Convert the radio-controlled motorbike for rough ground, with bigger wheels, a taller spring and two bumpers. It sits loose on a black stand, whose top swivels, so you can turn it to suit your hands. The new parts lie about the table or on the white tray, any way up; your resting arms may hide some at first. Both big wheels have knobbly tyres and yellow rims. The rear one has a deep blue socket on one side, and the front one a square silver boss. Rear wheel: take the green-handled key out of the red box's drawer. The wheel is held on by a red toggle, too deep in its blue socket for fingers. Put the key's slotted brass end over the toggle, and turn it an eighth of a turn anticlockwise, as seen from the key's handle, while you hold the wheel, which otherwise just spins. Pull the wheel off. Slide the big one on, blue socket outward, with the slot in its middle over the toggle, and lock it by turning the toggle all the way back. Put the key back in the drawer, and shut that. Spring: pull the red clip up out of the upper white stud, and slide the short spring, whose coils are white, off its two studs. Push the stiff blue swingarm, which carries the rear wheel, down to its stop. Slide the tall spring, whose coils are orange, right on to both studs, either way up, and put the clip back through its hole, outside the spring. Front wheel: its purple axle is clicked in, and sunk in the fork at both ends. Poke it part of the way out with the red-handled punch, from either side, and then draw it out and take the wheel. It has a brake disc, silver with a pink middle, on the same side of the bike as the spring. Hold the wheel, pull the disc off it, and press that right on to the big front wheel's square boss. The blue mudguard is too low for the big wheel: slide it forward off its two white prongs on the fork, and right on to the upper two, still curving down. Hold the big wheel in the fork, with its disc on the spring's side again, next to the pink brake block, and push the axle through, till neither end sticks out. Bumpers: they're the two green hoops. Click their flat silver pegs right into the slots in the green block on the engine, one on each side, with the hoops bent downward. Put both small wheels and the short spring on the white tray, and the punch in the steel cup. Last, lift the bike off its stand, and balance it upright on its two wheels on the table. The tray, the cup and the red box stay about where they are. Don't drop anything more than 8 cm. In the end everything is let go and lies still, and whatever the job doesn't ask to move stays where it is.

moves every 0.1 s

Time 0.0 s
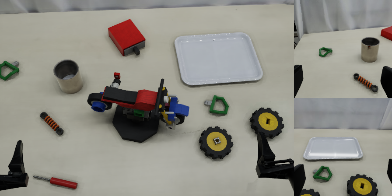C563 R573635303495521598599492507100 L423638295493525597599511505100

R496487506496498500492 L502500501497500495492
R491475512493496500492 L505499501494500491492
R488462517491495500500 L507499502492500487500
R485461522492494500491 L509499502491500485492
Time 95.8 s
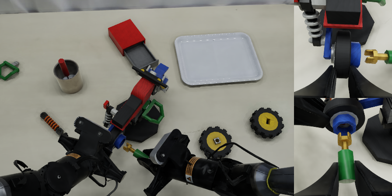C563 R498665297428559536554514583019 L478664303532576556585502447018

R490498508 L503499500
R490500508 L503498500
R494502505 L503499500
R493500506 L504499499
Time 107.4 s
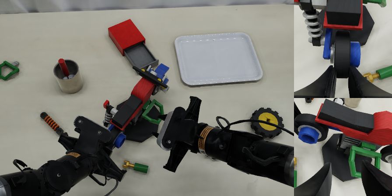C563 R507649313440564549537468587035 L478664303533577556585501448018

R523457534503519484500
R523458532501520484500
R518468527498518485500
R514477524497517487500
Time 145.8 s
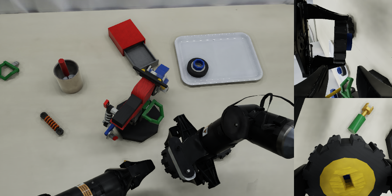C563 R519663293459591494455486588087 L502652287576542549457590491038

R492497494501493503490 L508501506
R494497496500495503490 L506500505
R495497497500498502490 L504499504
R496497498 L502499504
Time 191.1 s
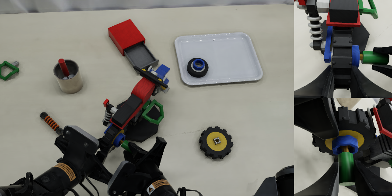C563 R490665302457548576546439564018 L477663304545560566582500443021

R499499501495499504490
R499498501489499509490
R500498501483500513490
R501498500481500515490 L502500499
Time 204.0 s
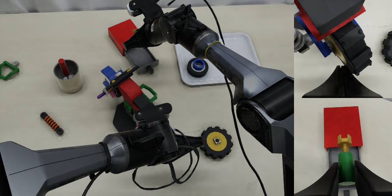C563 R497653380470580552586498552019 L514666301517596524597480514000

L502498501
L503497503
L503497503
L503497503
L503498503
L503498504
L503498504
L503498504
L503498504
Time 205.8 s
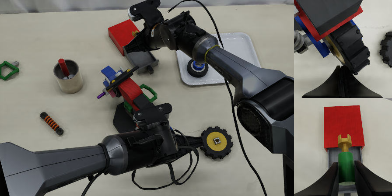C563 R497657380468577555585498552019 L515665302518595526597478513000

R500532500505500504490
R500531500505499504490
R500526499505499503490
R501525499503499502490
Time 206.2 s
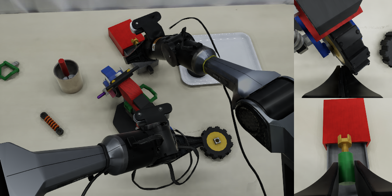C563 R496665379465573558585499553019 L515665302518595526597478513000

R501523499
R501522499
R502519499
R502518499
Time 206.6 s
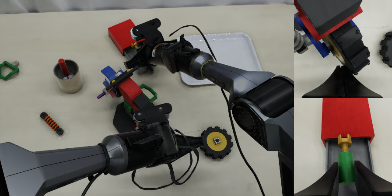C563 R496670379464572559585500553019 L515665302518595526597478513000

R502516499
R502516499
R503516499
R503517499
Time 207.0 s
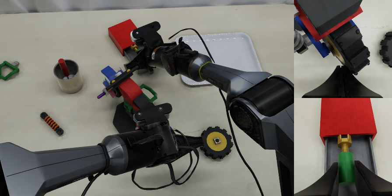C563 R496673379463572559585500553019 L515665302518595526597478513000

R503515499
R503512499
R503509498
R503508498
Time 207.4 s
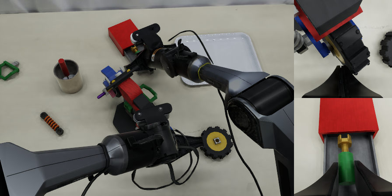C563 R496674379463572559585500553019 L515665302518595526597478513000

R503507499
R503507499
R503507499
R503507499
R503507499
R503507499
R503507499
R503507499
R503507499
R503507499
R503507499500500500514
R503506499500500499512
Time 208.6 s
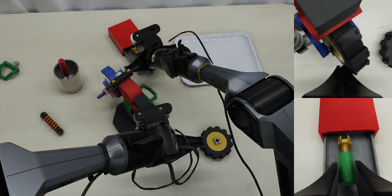C563 R496675379463572559585500553025 L515665302518595526597478513000

R503506499500500499509
R503506498
R503506498
R503506498
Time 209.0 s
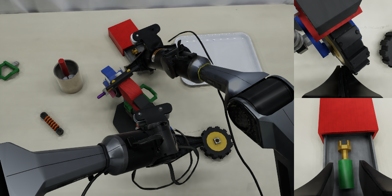C563 R496675380463571560585500553030 L515665302518595526597478513000

R506494493
R509482489
R515477485497500498500
R520477485496499497500
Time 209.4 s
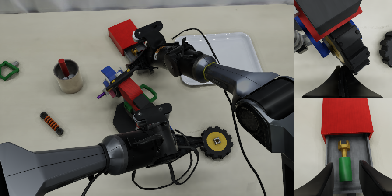C563 R498668377463571559585499553030 L515665302518595526597478513000

R524489483492497497500
R525499481490494498500
R520509478488492499500
R515514477487490501500
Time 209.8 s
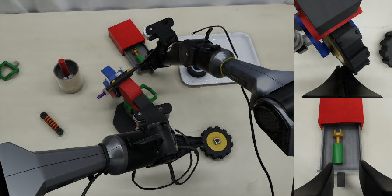C563 R504666373461577551582504558030 L515665302518595526597478513000

R508517478488488504500
R503518480489487506500
R499520484492487508500
R497523486493489508500
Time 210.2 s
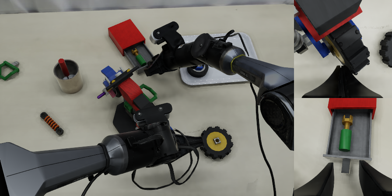C563 R505669369450577539574514566030 L515665302518595526597478513000

R496525487493490507500
R497520489494493505500
R498516491496495503500
R499514493497497502500
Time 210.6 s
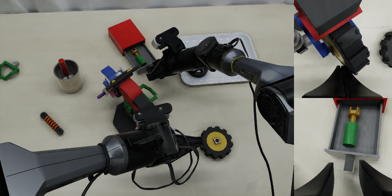C563 R505673368444575534569520570030 L515665302518595526597478513000

R499515494497498501500
R500517494497498501500
R501517494497498501500
R501515495497498501500
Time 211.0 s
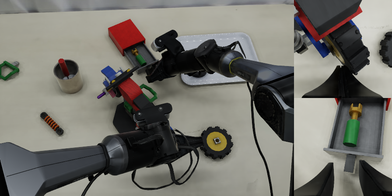C563 R504676368442575534568521570030 L515665302518595526597478513000

R502512495497499500500
R501510494497499500500
R501508494
R501507495
R501507495
R501507494
R501507495
R501507495
R501507495
R501507495
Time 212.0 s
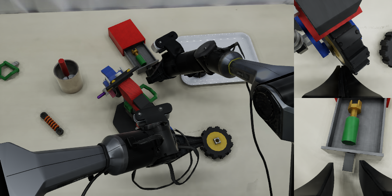C563 R504677368442575533568521570030 L515665302518595526597478513000

R501506495
R501505495
R500504495
R500503495
R500503496
R500503496
R500503496
R500503496
R500503496
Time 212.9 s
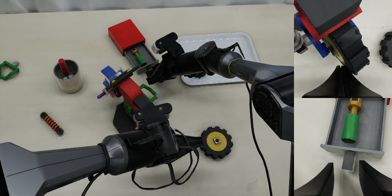C563 R504678368442575532568522570030 L515665302518595526597478513000

R500503496
R500502497
hold
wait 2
R495500509
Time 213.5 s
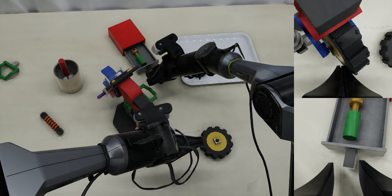C563 R504679367442575531567522571030 L515665302518595526597478513000

R489500519
R484498528
R481495531
R481494531
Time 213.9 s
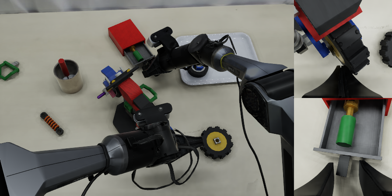C563 R501680375442576530567523570030 L515665302518595526597478513000

R482494528
R485494521
R487494517
R488494515
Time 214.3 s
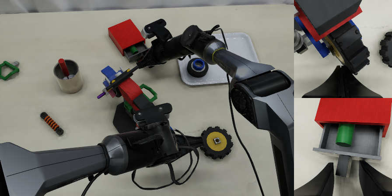C563 R497680381442576530567524570030 L515665302518595526597478513000

R488494514
R489494512
R490494510
R491494509
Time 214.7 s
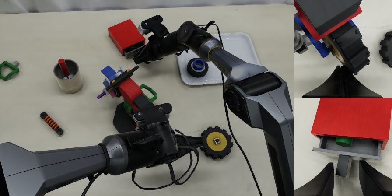C563 R495680385442576529567524570030 L515665302518595526597478513000

R491494509
R491494509
R491494508
R493494505
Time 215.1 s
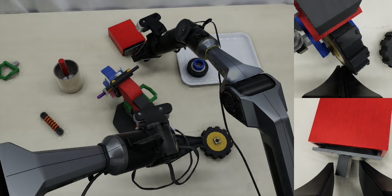C563 R493681387442576529567524570030 L515665302518595526597478513000

R494494503
R494494503
R495493503503500501500
R495493503503500501500
R495493503503500500500
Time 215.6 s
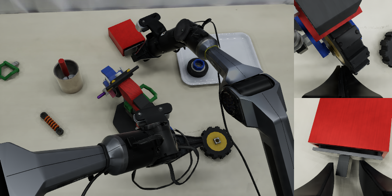C563 R493681387442576529567524570030 L515665302518595526597478513000

R495493503
R495494503
R495493503
R495493503
R495493503
R495493503
R495493503
R496494503
R498494504
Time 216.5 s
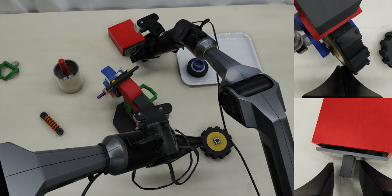C563 R492681386442576529567524571030 L515665302518595526597478513000

R499494504
R499494504
R499494504
R499494504
R500494504
R499494504
R500494504
R500494504
R500494504
R499494504
R499494505
R499495505
